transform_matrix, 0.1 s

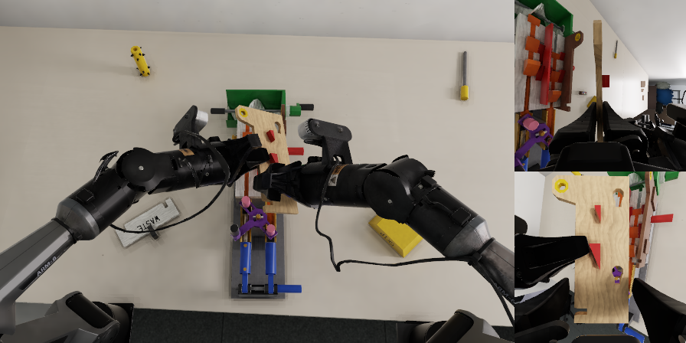R 225 -11 229, 25 59 -77, 14 -81 -57, 80. L 269 27 237, 40 -73 -55, 9 -57 82, 7. Camera -3 12 840, 38 3 -93, 5 -100 -1
right matrix: 0.957 0.142 0.254 0.225 -0.037 -0.806 0.591 -0.011 0.289 -0.575 -0.765 0.229; gripper: 0.080
left matrix: 0.910 0.094 0.405 0.269 0.382 -0.570 -0.727 0.027 0.163 0.816 -0.554 0.237; gripper: 0.007

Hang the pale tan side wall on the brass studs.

right matrix: 0.957 0.141 0.252 0.223 -0.037 -0.807 0.589 -0.015 0.286 -0.574 -0.767 0.233; gripper: 0.081
left gripper: 0.000
